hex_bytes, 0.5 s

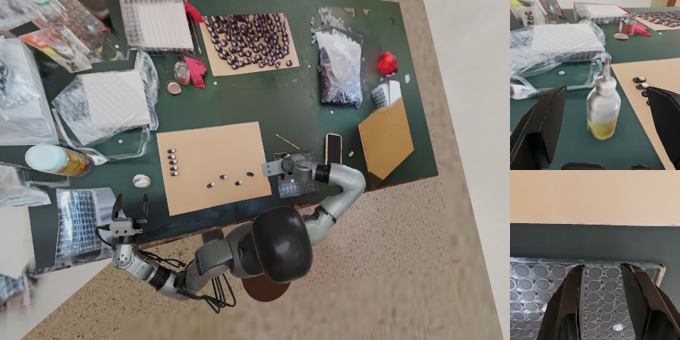R 326 803 96, 0 100 -1, -19 1 98, 26. L -173 728 -15, 3 14 99, 100 -2 -3, 61. Camera 847, 28 95 10, 96 -28 0

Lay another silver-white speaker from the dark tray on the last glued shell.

4798AE8207F8806861AC78008008008008008003F0
